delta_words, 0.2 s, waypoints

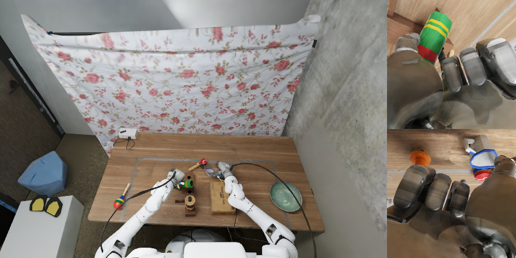R 152 1257 737, -38 90 21, -50 0 -87, 63, tips -66 -126 236, -63 -201 236, -29 -144 135, -8 -146 131, 11 -151 124. L -79 1187 591, -16 99 3, 9 -1 100, 35, tips -68 146 223, -72 195 225, -32 151 125, -12 153 123, 9 160 116. Camera 1332, 0 75 67, 100 0 0

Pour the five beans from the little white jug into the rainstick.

R left 8 up 1 near 2 tipright 1 open 2t500500500i500501500 L right 0 close 35t500499500i500500500
